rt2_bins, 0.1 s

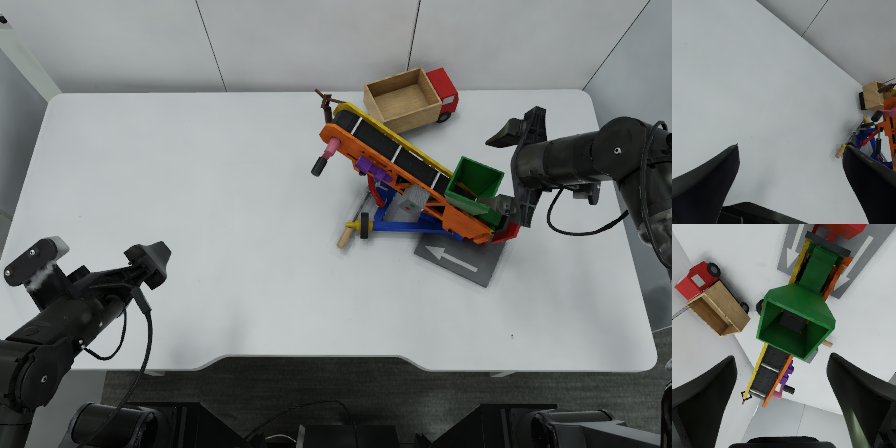R 346 -212 245, 37 39 -84, -93 15 -33, 78. L 197 271 258, 69 -11 -72, 35 -82 45, 90. Camera 2 -3 847, 40 2 -92, 1 -100 -2

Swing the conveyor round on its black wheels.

0 128 129 130 124 121 139 57 128 128 128 128 128 128 25
